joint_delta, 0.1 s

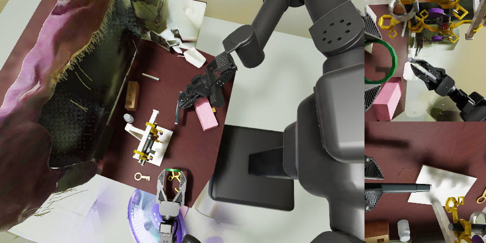R joints -37 -76 66 -145 -4 45 17, 402 -145 115, 54 40 -74, 80 1 60, 14. L joints -27 49 -63 -68 59 -41 -66, 383 134 101, 8 -100 1, -100 -8 -1, 63. Camera 348 126 859, 4 -25 -97, -99 -17 0

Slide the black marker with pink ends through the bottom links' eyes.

R532627580460693634475486 L500500500500500500500459
